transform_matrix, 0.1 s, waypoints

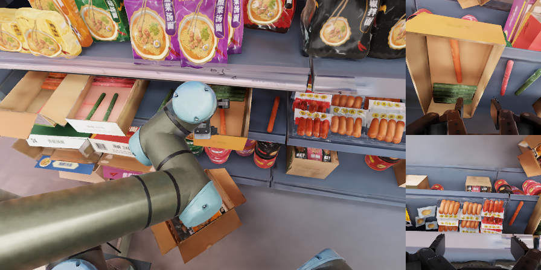R 379 -360 426, 49 1 -87, -3 100 0, 88. L 524 122 197, 62 10 -78, -15 99 0, 40. Camera 80 2 745, 51 17 -84, 18 -98 -9
right matrix: -0.871 -0.027 0.490 0.379 -0.023 1.000 0.014 -0.360 -0.490 0.001 -0.871 0.426; gripper: 0.088
left matrix: -0.770 -0.149 0.620 0.524 -0.114 0.989 0.096 0.122 -0.628 0.003 -0.779 0.197; gripper: 0.040

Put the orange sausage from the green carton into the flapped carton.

left matrix: -0.745 -0.175 0.644 0.549 -0.131 0.985 0.116 0.079 -0.654 0.002 -0.756 0.160
